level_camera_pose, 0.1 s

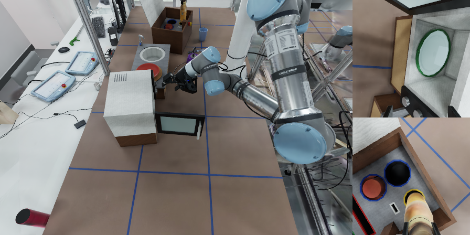R 62 711 1723, 0 100 0, 72 0 69, 37. L -41 707 697, -63 76 15, -78 -59 -22, 82. Camera 1014, 0 82 58, 100 0 0
R516678681500600500572500569037 L490677424437576515422441478082

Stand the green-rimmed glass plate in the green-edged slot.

R516678681500600500572500569000 L482701415445584496420446474083
